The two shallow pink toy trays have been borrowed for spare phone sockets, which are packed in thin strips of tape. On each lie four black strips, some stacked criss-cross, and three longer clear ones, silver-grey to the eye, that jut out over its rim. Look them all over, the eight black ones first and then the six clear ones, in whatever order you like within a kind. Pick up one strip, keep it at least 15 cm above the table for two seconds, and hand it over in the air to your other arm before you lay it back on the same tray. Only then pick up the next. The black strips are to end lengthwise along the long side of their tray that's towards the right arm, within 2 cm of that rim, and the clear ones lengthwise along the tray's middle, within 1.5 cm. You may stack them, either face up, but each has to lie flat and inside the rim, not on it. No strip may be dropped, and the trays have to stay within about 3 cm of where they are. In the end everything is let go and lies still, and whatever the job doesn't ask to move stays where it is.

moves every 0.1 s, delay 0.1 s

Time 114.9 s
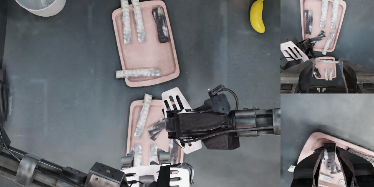C587 R518709241502600501538500408021 L498670226498596527600500507046

R487449520499477502500
R483442531499466503490
R479438542499456503490 L501499502
R477436547499451503504 L502500504
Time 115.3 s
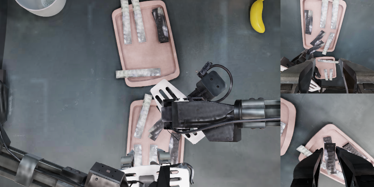C587 R514693249503600500573498432021 L498670226498596527600500507046

R478438546500451503500 L509502517
R479441544500453503500 L515504530
R483455534500464502500 L519506540
R487465526500474501500 L521509542
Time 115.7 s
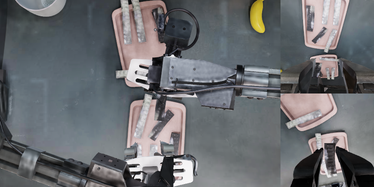C587 R508675264502600499599498486021 L502670234499596527600499507046

R491479515501487502500 L515510534
R494488508501496502500 L510509524
R495494504 L505507518
R495494504 L504507517
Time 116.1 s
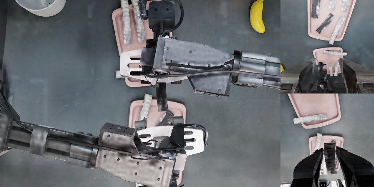C587 R507671267502600499600498498021 L505670244499596527600499507046

R496494504 L503507520
R496494504 L501507523
R497495503 L500507522
R498496502 L499504519
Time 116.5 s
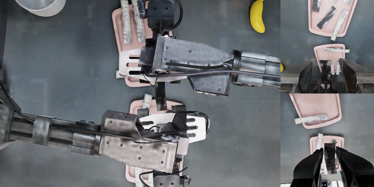C587 R506670267501600500600499497021 L506672250499596527600499507046

R499498501 L499502513
L499501508
L499501504
L499501503
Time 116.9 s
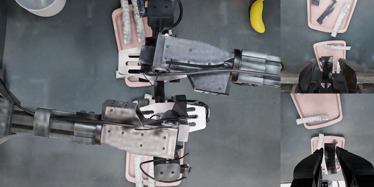C587 R506670268501600500600499497021 L506672253499596527600499507046

L499500502
L499500502
L499500502
L499501502
L499501502
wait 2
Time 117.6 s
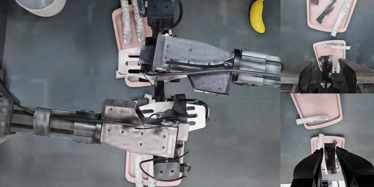C587 R506670268501600500600499497021 L506672254498596527600500508046

hold
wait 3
L500500500499499500468
L500500500499499500468
L500500501500499500481
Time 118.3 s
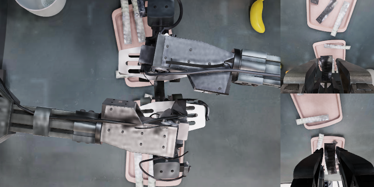C587 R506670268500600500600500497021 L506672254498596527600500508019

hold
hold
hold
L501500499500500500506
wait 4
R501500499500499500522
R501500499500499500522
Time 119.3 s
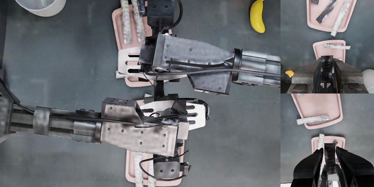C587 R506670268500600500600500497028 L506672254498596527600500508019

R501500499500500500514
L500502500
L500502500
L500502500
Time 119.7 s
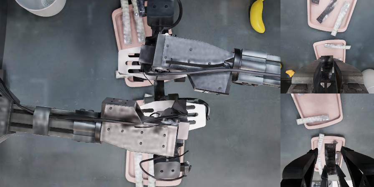C587 R506670268500600500600500498042 L506672254498596527600499508019

L499502500
R500498500 L499503500
R500497500 L499503500
R500494501 L500508497
R499491502 L500512495
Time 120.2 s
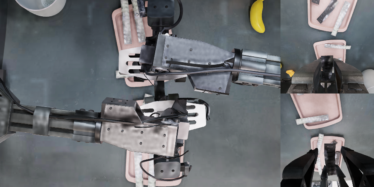C587 R506670268501600500600499498042 L506672254499596527600499508019

R500496501500502501500 L502522483500501499500
R499501499500504501500 L505530471500503499500
R501514491500510501500 L510538453500505498500
R504525483500514500500 L512542442500506497500
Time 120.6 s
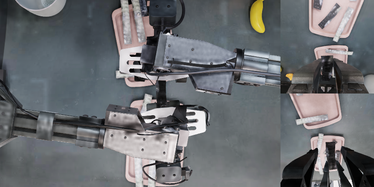C587 R507671267501600500600499491042 L508680247501596527600497508019

R505536474500518500492 L513545436500507496500
R507542469500520500492 L514546436500507496500
R508546467500522501495 L513542442500506496500
R508548466500523501500 L514535448500505496500
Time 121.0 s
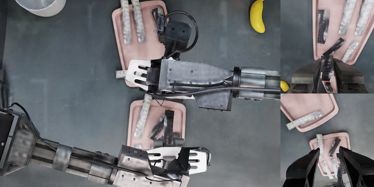C587 R509684258500600500594500466035 L513697226507596527600492501019

R508548467500523500500 L511526464500503497500
R508547468499522499500 L507520477500502497500
R508543474499518499500 L505514489
R508540478500515498500 L503511495
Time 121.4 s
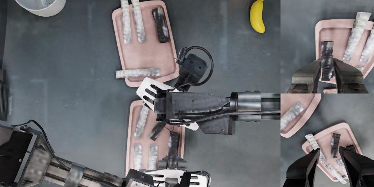C587 R511698247498600500581502441035 L516705217511596526599490498019

R507529486500509498500 L501510497
R506521491500505497500 L500510497
R504513496500502497500 L498507498
R504511498 L498504498
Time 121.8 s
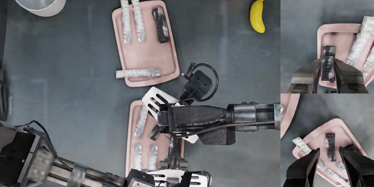C587 R512703243498600500575502434035 L516708217512596526599488498019

R503509499 L498502498
R503509499 L498501498
R503509499 L498501498
R503508499 L498501498
R503506499 L498500498
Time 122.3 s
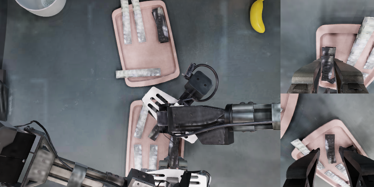C587 R512705243499600500575501434035 L516709217511596526599489498019

R502503499 L499499497
R501502499 L500500498
R501502500
hold
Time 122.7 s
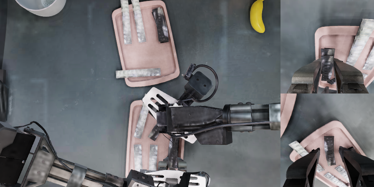C587 R512706243500600500575500434035 L516709216511596526599489498019

hold
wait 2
L500499500500500500514
L500499500500500500509
hold
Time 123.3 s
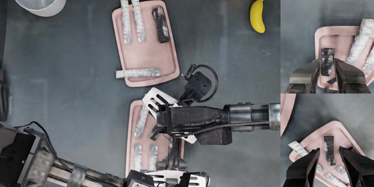C587 R512706243500600500575500434035 L516709216511596526599489498029

hold
hold
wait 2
R500503500500499500500 L500496500
R500506500500498500500 L500491499
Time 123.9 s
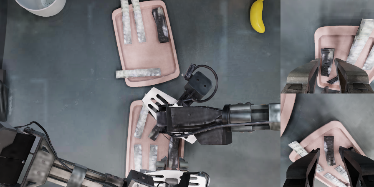C587 R512706243500600500575500434035 L515709216511596527599489498028

R500511501 L498480499
R500515501500498500500 L497470499500500500500
R500514500 L488452505499498501500
R499511500 L480437511499497502500
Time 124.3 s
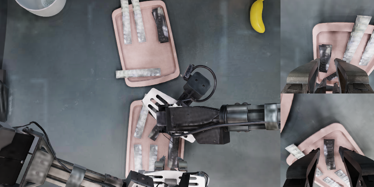C587 R512710243501600500576500435035 L513703217508596528600492500028

R499506500 L473428518499496503519
R500503500 L467429524499495504519
L468438526499495505511
L471444525499495504500
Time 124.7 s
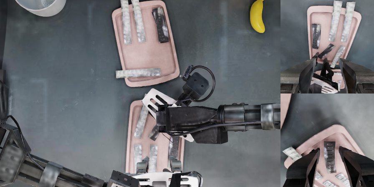C587 R512712243500600500576500435034 L503680222502596527600496505046

L481465517499497503500
L489480510
L495491506
L497494504
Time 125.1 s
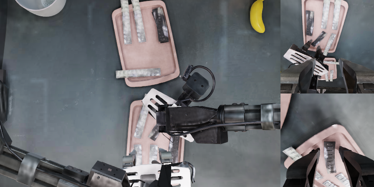C587 R512712243500600500576500435034 L499671226499596527600499508046

L498496504
L498497504
L498497504
L499497503
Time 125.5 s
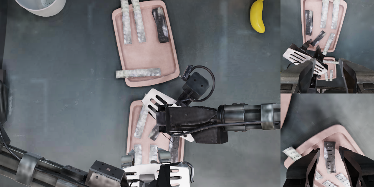C587 R512712243500600500576500435034 L498671226499596527600499508046

L499499502
L500499501
hold
hold
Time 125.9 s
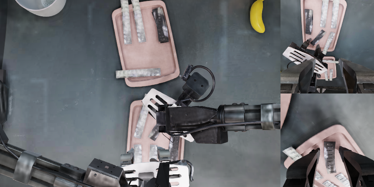C587 R512712243500600500576500435034 L498670227499596526600499508046

R500500500500500500480
R500500500500500500480
R501500499500500500489
R501500499500500500494
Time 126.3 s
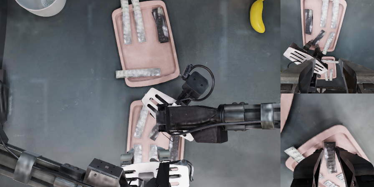C587 R512712243500600500576500436021 L498670227499596526600499508046

R501500500500500500494
R501500500500500500494
R501495499500500500504
R501490499
R500475504500497500500
R498461508500494500500
R489443520500485503500 L501500502
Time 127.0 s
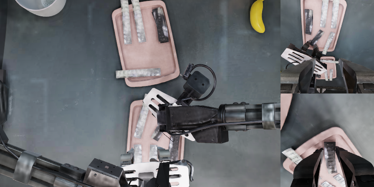C587 R514708244504600500579497439021 L498670227499596526600499508046

R484433532500477504500 L502501504
R482427544500472504500 L509502517
R482425548500469504500 L515504529
R484430545500471504500 L519505538
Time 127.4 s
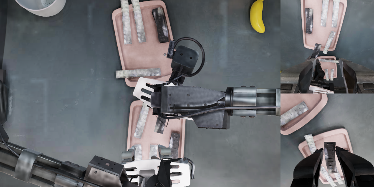C587 R510688256504600500596496471021 L500670231500597526600499506046

R485435541500474504500 L521509540501498501500
R488450529500483504500 L515510530
R491466519500490503500 L509509520
R494482509501496502500 L505507515
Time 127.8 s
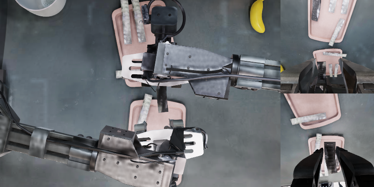C587 R507673266502600499600498497021 L505671243499596526600499509046

R495488505 L503507515
R495491504501500503500 L502507518
R496492504501500503500 L501506522
R496492504501500503500 L500505521
